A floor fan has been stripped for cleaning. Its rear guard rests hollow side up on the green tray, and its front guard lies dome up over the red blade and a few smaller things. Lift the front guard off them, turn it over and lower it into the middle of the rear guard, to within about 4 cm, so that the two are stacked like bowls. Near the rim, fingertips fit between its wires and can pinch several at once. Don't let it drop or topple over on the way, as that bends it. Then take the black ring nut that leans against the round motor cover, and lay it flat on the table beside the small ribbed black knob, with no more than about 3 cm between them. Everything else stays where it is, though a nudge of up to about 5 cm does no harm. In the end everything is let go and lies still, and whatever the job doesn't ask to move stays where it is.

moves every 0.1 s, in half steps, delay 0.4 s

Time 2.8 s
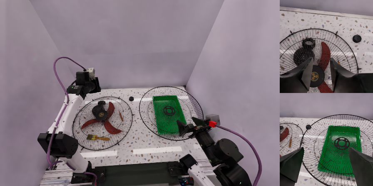C548 R559619317472504596596511528089 L421640389495558581599490513035

L490536555496506504500
L493526544498506504500
L493536538494506504500
L491536539496508504500
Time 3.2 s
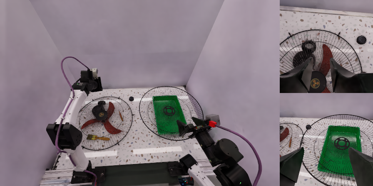C548 R559619317472504596596511528089 L420649398495563578599493512035

L488538549496508504500
L489530537496506502500
L489542535494506502500
L492546531494506504500
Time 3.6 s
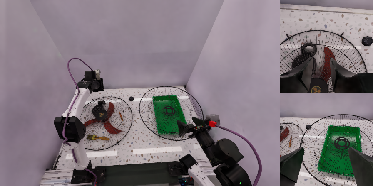C548 R559619317472504596596511528089 L420658404495567574599495511035

L491550539496508504500
L492536531496506502500
L490544531496506502500
L490546529496506502500
